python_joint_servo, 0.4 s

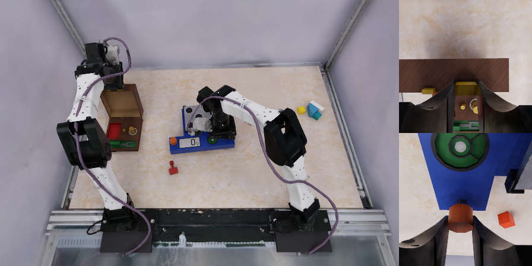R joints 41 124 105 -73 3 -55, 322 -76 78, -1 -6 -100, 99 11 -2, 26. L joints 8 110 103 -43 6 7, 492 368 195, 65 -1 -76, -1 -100 0, 24. Camera -169 10 967, 49 4 -87, 0 -100 -4
right.servo_j([0.718, 2.163, 1.831, -1.268, 0.056, -0.963])
right.gripper.move(0.026)
left.servo_j([0.145, 1.914, 1.801, -0.749, 0.109, 0.121])
left.gripper.move(0.024)

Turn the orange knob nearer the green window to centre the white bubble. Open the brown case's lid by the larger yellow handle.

right.servo_j([0.718, 2.164, 1.832, -1.267, 0.050, -0.965])
right.gripper.move(0.046)
left.servo_j([0.143, 1.913, 1.797, -0.756, 0.108, 0.120])
left.gripper.move(0.040)
